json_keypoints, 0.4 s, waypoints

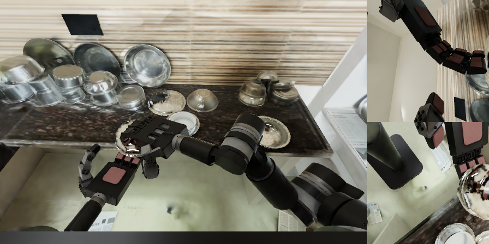R 399 114 145, -36 79 -50, 84 3 -54, 117, tips -35 84 168, 75 208 224, 76 234 198, 69 255 168. L 452 260 187, 78 58 26, -60 80 4, 117, tips -32 -93 163, 59 -217 210, 56 -243 185, 51 -260 152. Base. Camera 110 1 685, 66 1 -75, 0 -100 -1
{"right": {"points": [441.3, 19.4, 205.9, 341.1, 111.5, 182.2, 456.4, 116.2, 108.4], "thumb": [-35.3, 84.3, 168.5], "index": [75.4, 208.1, 224.3], "middle": [76.4, 234.3, 198.0], "ring": [68.5, 255.5, 167.9]}, "left": {"points": [359.0, 191.2, 156.3, 410.7, 315.1, 189.5, 493.6, 205.6, 184.4], "thumb": [-31.8, -92.6, 162.9], "index": [59.1, -216.8, 210.1], "middle": [55.9, -243.4, 184.6], "ring": [51.4, -260.2, 151.7]}, "base": [0.0, 0.0, 0.000]}

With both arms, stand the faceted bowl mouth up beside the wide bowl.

{"right": {"points": [433.6, 12.1, 206.9, 340.0, 112.6, 191.8, 452.6, 112.7, 114.2], "thumb": [-35.5, 84.6, 167.8], "index": [75.9, 208.4, 224.5], "middle": [76.0, 234.0, 197.7], "ring": [68.3, 255.5, 168.0]}, "left": {"points": [360.1, 191.4, 154.5, 420.6, 302.8, 209.3, 493.5, 188.6, 190.2], "thumb": [-32.1, -92.6, 162.6], "index": [59.5, -216.9, 210.2], "middle": [55.3, -243.6, 184.8], "ring": [51.0, -260.3, 151.8]}, "base": [0.0, 0.1, 0.000]}
